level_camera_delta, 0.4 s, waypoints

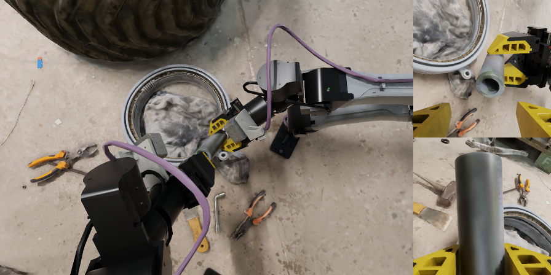R 29 507 103, -79 39 -48, -60 -30 74, 33. L -29 425 30, 33 75 57, 74 -59 34, 55. Camera 723, 0 98 20, 100 0 0

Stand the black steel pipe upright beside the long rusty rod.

R497479494498497512467 L507482498505501498501
